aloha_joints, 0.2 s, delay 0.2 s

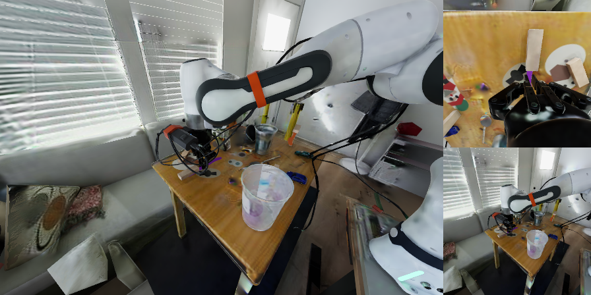R joints 7 32 12 -80 -9 111 122, 684 194 24, 1 0 -100, 98 -20 1, 13. Camera 392 505 371, 47 -70 -54, -83 -56 1
[0.118, 0.553, 0.216, -1.395, -0.151, 1.937, 2.136, 0.15]

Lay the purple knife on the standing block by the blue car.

[0.072, 0.279, 0.225, -1.572, -0.092, 1.840, 2.037, 0.00]
